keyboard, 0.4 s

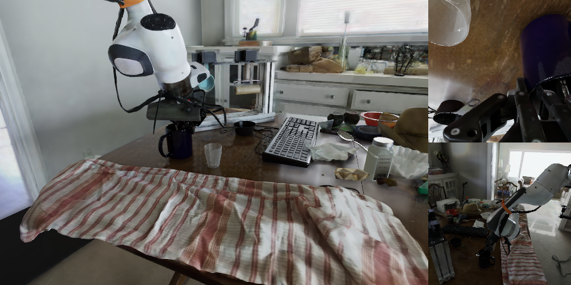R -82 254 729, 10 87 49, -98 1 19, 8. Camera 343, -1 38 92, 100 2 0

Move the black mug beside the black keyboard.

> r19 x8
